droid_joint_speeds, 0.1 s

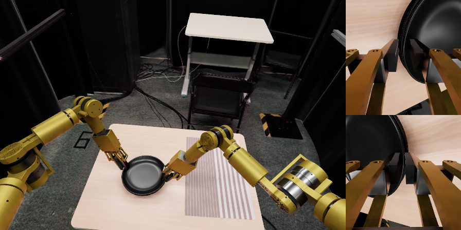R joints -24 100 58 -30 37 73 50, 509 86 57, 14 39 -91, -16 -90 -41, 8. L joints 10 63 -16 -47 -93 85 -24, 551 289 54, -7 -33 -94, -15 -93 34, 18. Camera -26 43 942, 74 3 -68, 8 -100 4

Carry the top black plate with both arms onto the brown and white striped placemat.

[0.00, 0.00, 0.00, 0.00, 0.00, 0.01, 0.00, 1.00, 0.00, -0.02, 0.01, -0.04, 0.03, -0.01, -0.01, 1.00]
